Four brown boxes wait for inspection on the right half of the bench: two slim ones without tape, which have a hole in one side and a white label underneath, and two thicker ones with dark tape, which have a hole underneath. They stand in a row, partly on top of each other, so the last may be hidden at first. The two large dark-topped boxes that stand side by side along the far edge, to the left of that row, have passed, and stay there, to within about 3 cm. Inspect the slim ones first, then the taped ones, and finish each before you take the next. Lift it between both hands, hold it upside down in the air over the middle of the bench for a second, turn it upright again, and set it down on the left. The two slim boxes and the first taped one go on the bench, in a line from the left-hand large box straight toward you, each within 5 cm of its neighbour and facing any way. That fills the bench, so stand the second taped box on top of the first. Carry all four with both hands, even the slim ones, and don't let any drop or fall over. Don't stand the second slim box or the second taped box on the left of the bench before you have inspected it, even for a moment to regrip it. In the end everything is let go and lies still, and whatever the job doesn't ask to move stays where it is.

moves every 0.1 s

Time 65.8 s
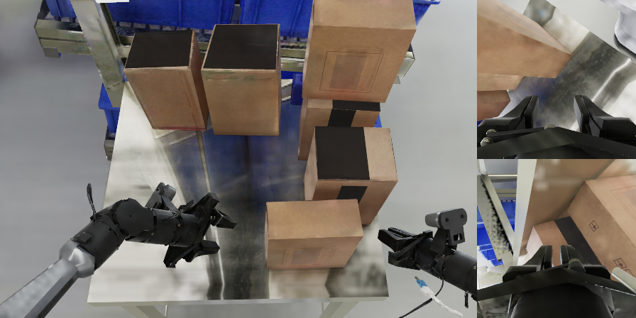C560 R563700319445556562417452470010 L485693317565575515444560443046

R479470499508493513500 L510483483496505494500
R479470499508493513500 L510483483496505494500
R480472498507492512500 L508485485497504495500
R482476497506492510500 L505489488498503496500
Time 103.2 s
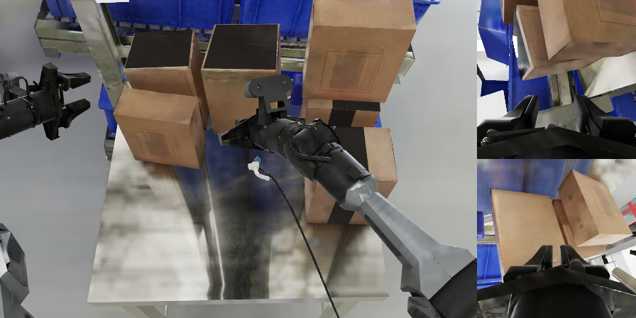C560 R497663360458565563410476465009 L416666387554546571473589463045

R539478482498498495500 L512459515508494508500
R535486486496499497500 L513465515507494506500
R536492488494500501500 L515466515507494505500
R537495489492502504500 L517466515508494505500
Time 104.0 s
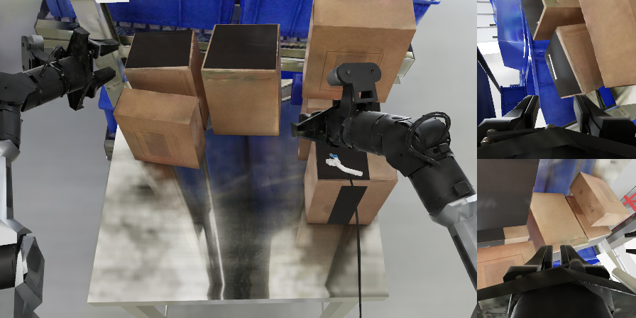C560 R524648352454565560411463472009 L436649391551544574467589469045

R532504497490504514500 L526473514508494502500
R528505499491503513500 L523477514508494501500
R525506500492503513500 L521479515508494501500
R525506501492503514500 L521480516508493501500
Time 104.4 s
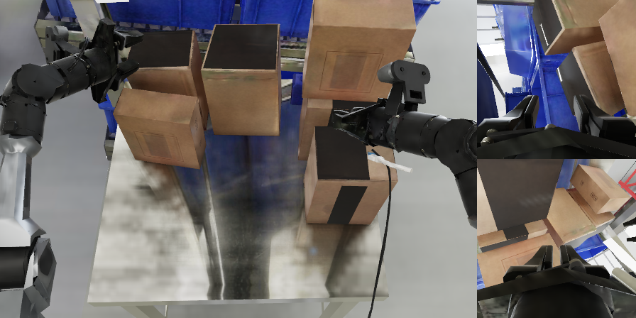C560 R537646351450561562415451479009 L448645391552543574468590470045

R524506502493503515500 L522481516508493500500
R524506504494502516500 L522483516508493500500
R524505505495502516500 L522484517508494500500
R523505506495501517500 L522483517509494499500
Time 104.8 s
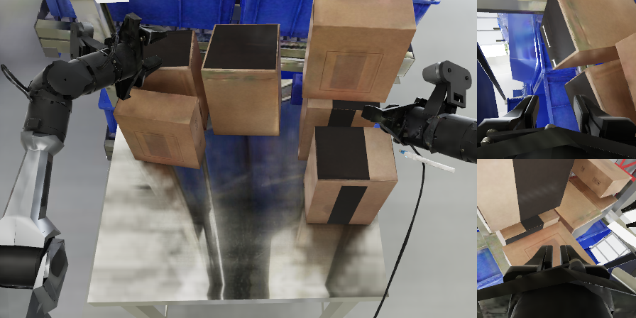C560 R548644351448555565420442485009 L458643392553543573469590469045

R522506508496501518500 L523482516510494499500
R521506511497500518500 L523480515511493499500
R520508514498499519500 L524479515511493499500
R520509515498499520500 L524477515512494499500
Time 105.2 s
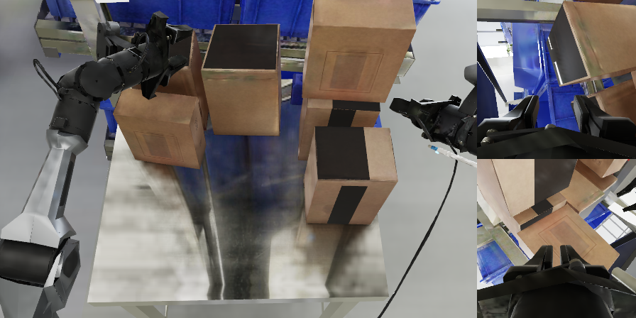C560 R559643354446546570426434487009 L469643392554542573471591469045

R519507519500498520500 L527477514513494498500
R519504522502498521500 L530476513514495497500
R518501523505497521500 L533475512514495496500
R510501517503496518500 L521474513514494497500
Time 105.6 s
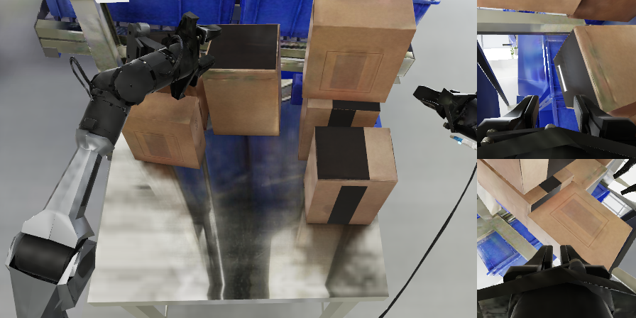C560 R571643361445534577435425486009 L484643391557539572474592470045

R506500519505495516500 L522475511514495497500
R506498523507495514500 L525475510514495497500
R508496528509495514500 L531475509515496496500
R504494521507495512500 L521475509514496497500
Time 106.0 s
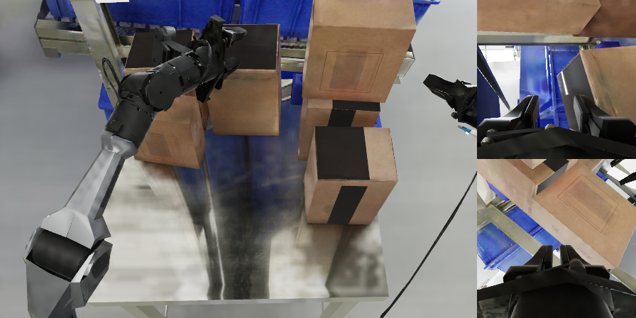C560 R576644368445525579439423482009 L496644390559537571477593471045

R502494520507496511500 L518474509514496496500
R500494520507495510500 L516473509515496496500
R499494521508495509500 L515472510515495496500
R497494519507495509500 L514472509515496496500
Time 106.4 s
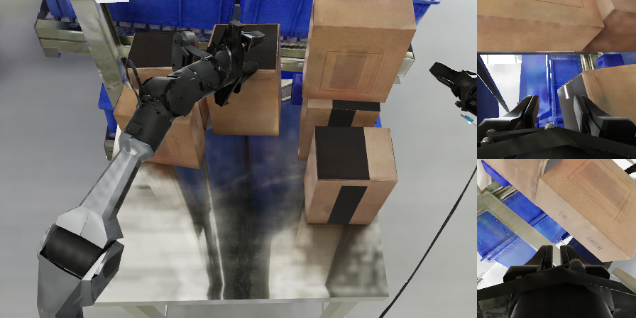C560 R580644374446520582439424478009 L503646389561536570479593470045

R494494512505494509500 L508471509515495497500
R492493510505494509500 L505470510516495497500
R490493509505493509500 L503469510516495497500
R489493509505493509500 L503469510516496497500
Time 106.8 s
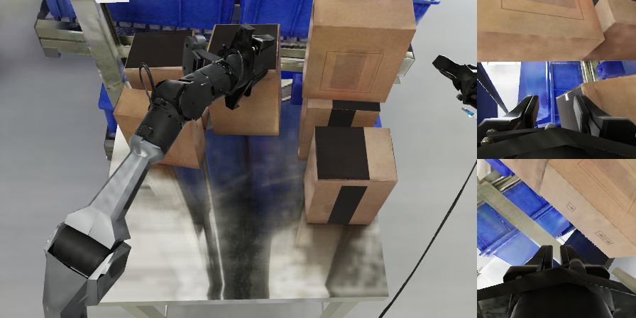C560 R582645378448517583438425477009 L507647388562536570480593470045

R488493509504493509500 L503469510515496497500
R488493508504493509500 L502469510515496497500
R488492508505493509500 L503469509515496497500
R488492506505493509500 L502469509515495497500
